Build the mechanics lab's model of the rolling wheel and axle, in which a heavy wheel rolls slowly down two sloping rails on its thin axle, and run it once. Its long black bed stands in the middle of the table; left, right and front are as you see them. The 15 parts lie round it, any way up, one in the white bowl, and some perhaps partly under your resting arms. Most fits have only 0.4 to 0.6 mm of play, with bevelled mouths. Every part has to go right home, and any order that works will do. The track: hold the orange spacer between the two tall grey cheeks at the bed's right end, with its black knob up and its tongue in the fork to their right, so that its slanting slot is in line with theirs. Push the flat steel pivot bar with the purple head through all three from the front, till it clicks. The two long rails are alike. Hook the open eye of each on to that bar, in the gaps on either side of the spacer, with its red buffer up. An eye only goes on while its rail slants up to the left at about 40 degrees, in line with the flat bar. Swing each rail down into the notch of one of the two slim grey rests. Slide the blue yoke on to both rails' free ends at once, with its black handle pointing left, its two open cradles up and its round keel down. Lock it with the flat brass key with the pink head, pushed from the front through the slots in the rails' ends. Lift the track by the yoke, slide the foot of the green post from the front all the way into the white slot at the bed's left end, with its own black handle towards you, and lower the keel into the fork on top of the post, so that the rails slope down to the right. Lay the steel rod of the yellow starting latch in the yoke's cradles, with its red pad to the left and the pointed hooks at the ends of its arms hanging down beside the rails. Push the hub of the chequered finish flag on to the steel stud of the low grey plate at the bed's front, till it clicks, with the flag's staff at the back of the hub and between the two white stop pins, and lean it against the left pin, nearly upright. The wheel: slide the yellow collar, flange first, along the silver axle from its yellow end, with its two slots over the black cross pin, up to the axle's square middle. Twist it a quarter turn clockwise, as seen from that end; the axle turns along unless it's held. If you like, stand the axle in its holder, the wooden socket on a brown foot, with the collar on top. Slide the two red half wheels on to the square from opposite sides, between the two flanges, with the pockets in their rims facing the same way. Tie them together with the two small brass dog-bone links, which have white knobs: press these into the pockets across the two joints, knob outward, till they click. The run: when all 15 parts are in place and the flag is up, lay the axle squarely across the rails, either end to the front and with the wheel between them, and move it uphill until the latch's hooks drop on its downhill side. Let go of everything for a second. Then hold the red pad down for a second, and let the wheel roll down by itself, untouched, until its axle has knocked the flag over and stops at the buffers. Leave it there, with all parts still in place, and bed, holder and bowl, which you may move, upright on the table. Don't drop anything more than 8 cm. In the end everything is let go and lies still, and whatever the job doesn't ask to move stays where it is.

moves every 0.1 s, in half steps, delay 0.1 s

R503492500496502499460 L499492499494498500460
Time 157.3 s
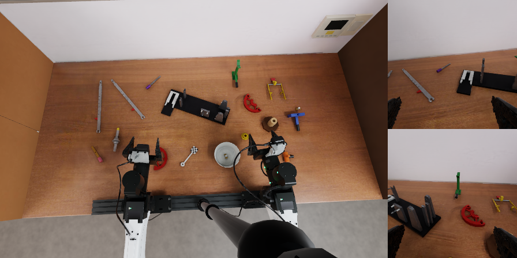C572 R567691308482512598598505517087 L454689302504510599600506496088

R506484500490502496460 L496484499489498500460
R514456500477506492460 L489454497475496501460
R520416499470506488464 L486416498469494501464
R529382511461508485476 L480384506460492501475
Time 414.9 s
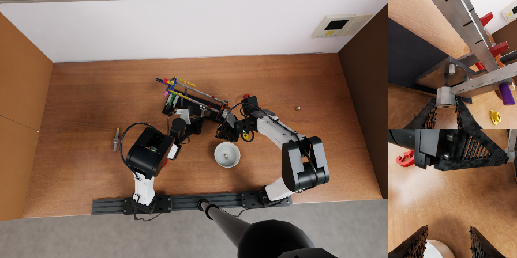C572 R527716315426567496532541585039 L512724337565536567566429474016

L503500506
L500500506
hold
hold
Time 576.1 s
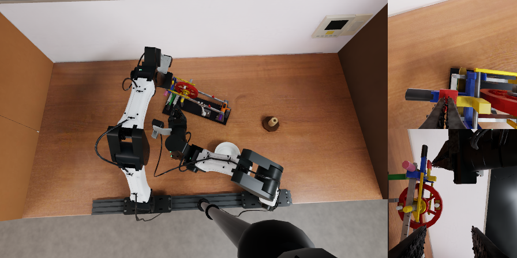C572 R484682332491507599507401508042 L469697371514586549596500474000

L498516493
L498514493
L498510493
L498508493
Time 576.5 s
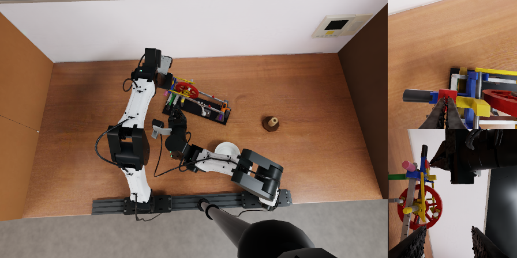C572 R484682332491507599507401508042 L469698371514586550596500474000

L498508493
L498508496
L498506496
L498506496
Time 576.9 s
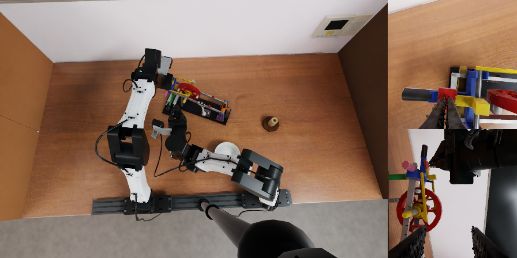C572 R484682332491507599507401508042 L469698371514586549596500474000

L500504497
L499504499
L500504500
L499504499
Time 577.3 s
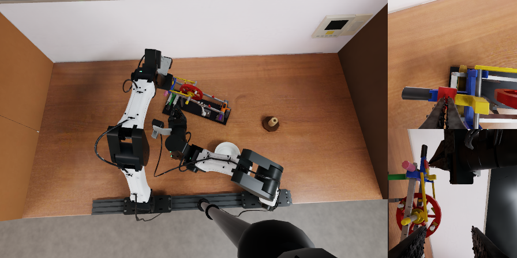C572 R484682332491507599507401508042 L469698371514586549596500474000

L500504500
hold
hold
hold
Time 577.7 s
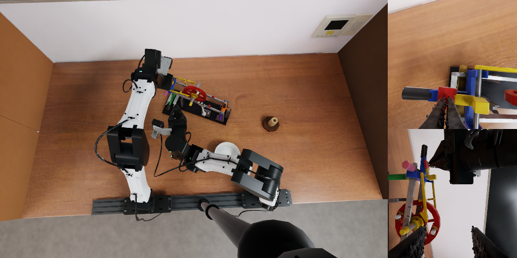C572 R484682332491507599507401508042 L469698371514586549596500474000

hold
hold
hold
hold
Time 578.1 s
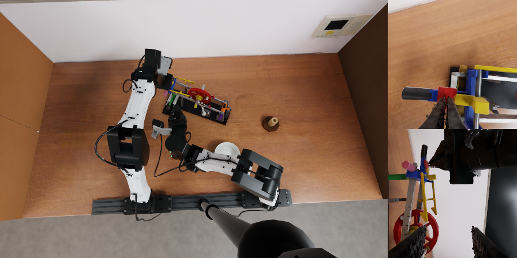C572 R484682332491507599507401508042 L469698371514586549596500474000

hold
hold
hold
hold
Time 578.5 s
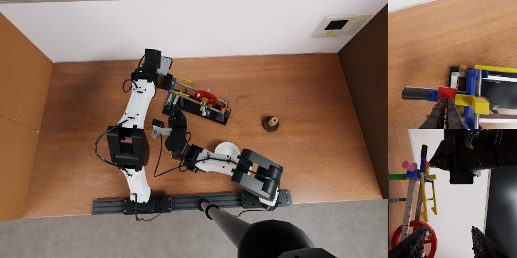C572 R484682332491507599507401508042 L469698371514586549596500474000

hold
hold
hold
hold
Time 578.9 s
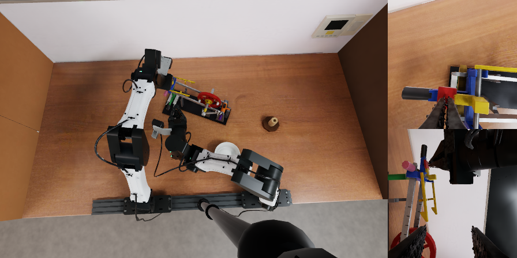C572 R484682332491507599507401508042 L469698370514586549596500474000

hold
hold
hold
hold
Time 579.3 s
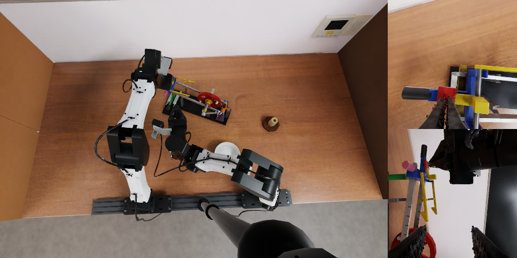C572 R484682332491507599507401508042 L469698370514586549596500474000

hold
hold
hold
hold
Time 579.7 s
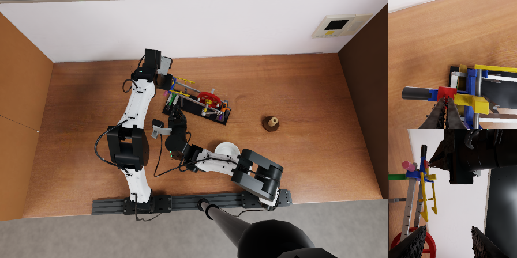C572 R484682332491507599507401508042 L469698370514586549596500474000

L500498500
L500492500
L500482500
L500470503
L497452500
L493438496
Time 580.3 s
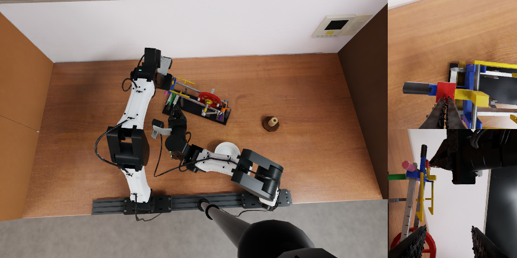C572 R484682332491507599507401508042 L469696369514588546596499474000

L484426471504502498500
L473408450506502497500
L464384416506506494500
L463360393508508491500
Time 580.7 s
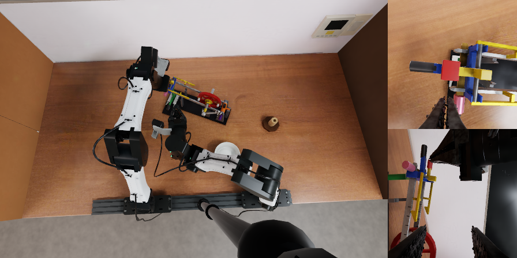C572 R484682332491507599507401508042 L464692361513591539597497475000

L470370381510510490540
L478392380507510490540
L489424393504510490524
L496442408504510490500
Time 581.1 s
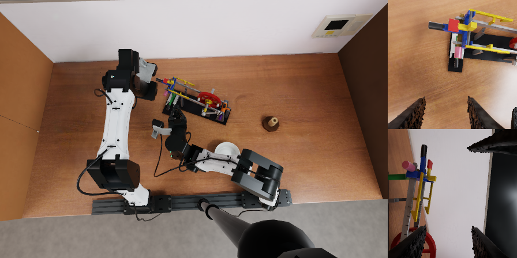C572 R484682332491507599507401508042 L458675341516591538596493474040

L501460435505510491500
L504468455506508494500
L508476474507506496500
L508482483507506496500
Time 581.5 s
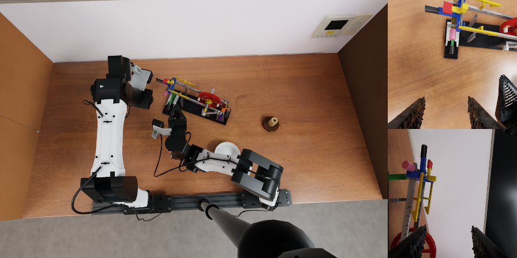C572 R484682332491507599507401508042 L457671334519591536596491472040

L507482484507504496500
L505480486507504496500
L507478487508504497500
L507478487508504497500
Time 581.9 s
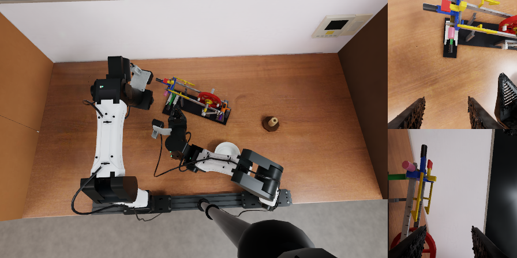C572 R484682332491507599507401508042 L457671334520591536595490471040

L505480489507502498500
L504488496
hold
L501504501
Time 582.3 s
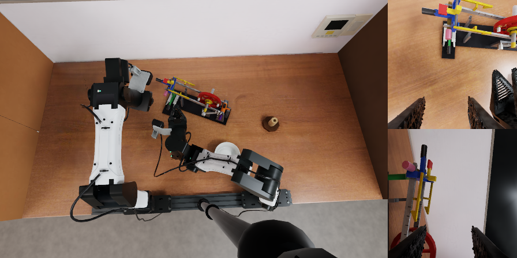C572 R484682332491507599507401508042 L458669332521590539595491470040

L500504503
hold
hold
hold
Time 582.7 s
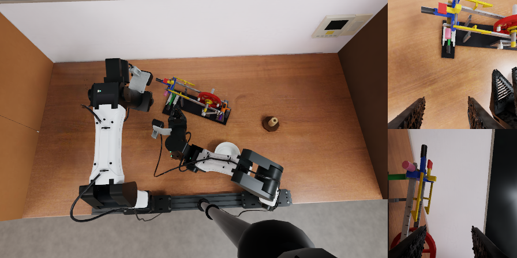C572 R484682332491507599507401508042 L458669332521590539595490470040

hold
hold
hold
hold
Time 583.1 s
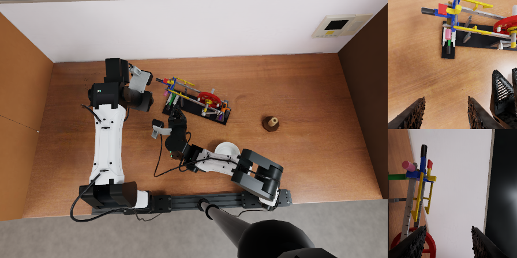C572 R484682332491507599507401508042 L458669332521590539595491470040

hold
hold
hold
hold
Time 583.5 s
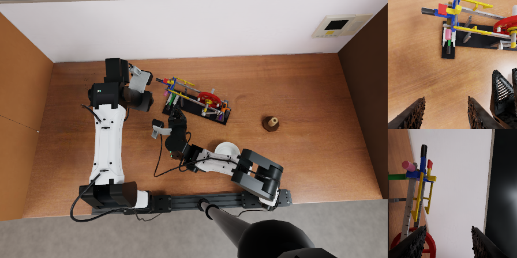C572 R484682332491507599507401508042 L458669332521590539595491470040

hold
hold
hold
hold
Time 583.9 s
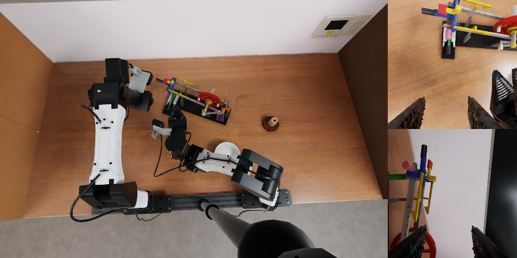C572 R484682332491507599507401508042 L458669332521590539595491470040

done
